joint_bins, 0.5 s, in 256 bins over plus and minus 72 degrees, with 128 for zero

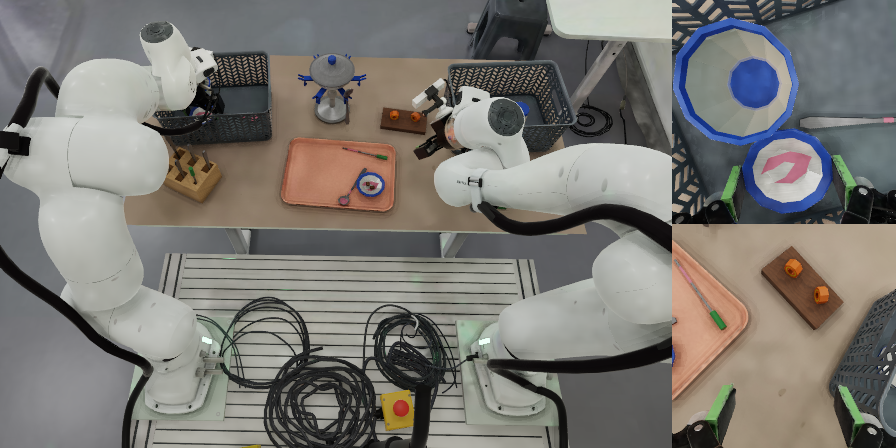R joints 18 -16 5 -157 1 171 -15, 479 -219 117, 49 18 -85, 58 -80 17, 81. L joints -19 14 20 -122 -7 144 11, 615 402 37, 17 -1 -99, -10 -100 0, 74. Camera -226 25 1047, 45 0 -89, 1 -100 1

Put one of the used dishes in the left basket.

128 128 128 128 128 128 128 255 129 129 127 127 126 131 130 255
